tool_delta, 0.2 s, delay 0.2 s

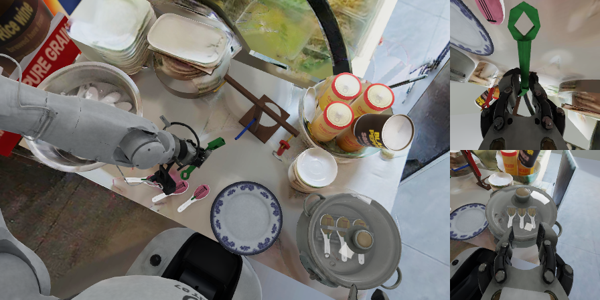R 323 705 -139, 18 35 92, 98 -7 -16, 48. L -65 795 208, 49 87 12, -62 25 74, 15. Camera 891, 0 96 27, 100 0 0

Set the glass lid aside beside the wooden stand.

R526510536505478502501 L496504491506489479485
